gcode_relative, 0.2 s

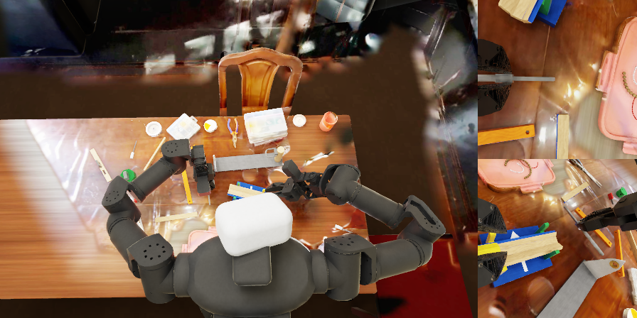R 293 -91 135, 7 67 -74, 84 -44 -32, 23. L 333 161 57, -28 -3 -96, -13 99 1, 12. Camera 28 25 1325, 33 0 -94, -2 -100 0

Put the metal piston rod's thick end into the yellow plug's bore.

T1 G91 G1 X7.7 Y15.1 Z14.9 A8.3 B9.4 C-7.4 S22.6
T2 G91 G1 X-0.9 Y-6.3 Z47.6 A-1.0 B-0.8 C-2.2 S0.0
